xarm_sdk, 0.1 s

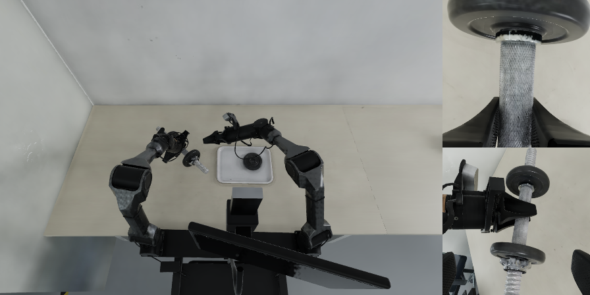R 382 74 188, 1 90 -43, 51 -37 -77, 100. L 394 220 96, 40 -13 -91, 69 -60 39, 24. Camera -160 38 1046, 51 0 -86, 0 -100 1
right.set_servo_cartesian([381.9, 74.5, 187.9, -118.9, -27.8, 13.6])
right.set_gripper_position(850)
left.set_servo_cartesian([394.3, 220.2, 96.4, 156.6, -9.0, 52.9])
left.set_gripper_position(202)

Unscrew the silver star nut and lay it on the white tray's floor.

right.set_servo_cartesian([382.2, 74.6, 188.0, -118.9, -27.9, 13.6])
left.set_servo_cartesian([411.3, 219.2, 121.0, 152.4, -11.5, 53.8])
left.set_gripper_position(0)
